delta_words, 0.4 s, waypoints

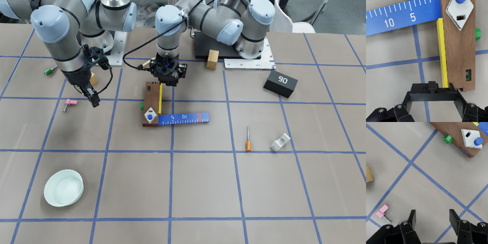R -290 650 468, 0 100 0, 66 0 -75, 59. L -26 713 621, -1 99 12, -99 -2 10, 70. Camera 803, 4 86 51, 100 -5 0

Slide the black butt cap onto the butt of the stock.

R right 0 open 1 L left 67 down 35 away 66 tipaway 2 ccw 7 tipright 1 close 40
